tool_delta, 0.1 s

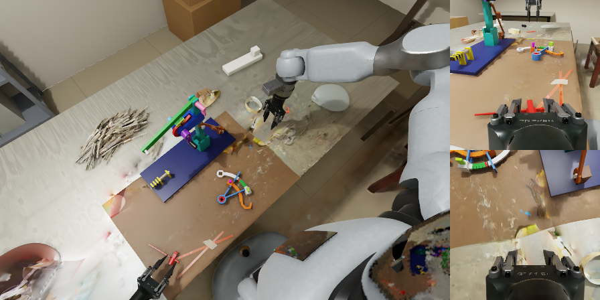R 185 857 537, -11 98 -15, -52 7 85, 47. L -194 918 9, 50 41 76, 84 -2 -54, 40. Camera 960, 0 90 44, 100 0 0

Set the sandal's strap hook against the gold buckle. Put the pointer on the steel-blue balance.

R468520502499497512501 L474503473509502494501
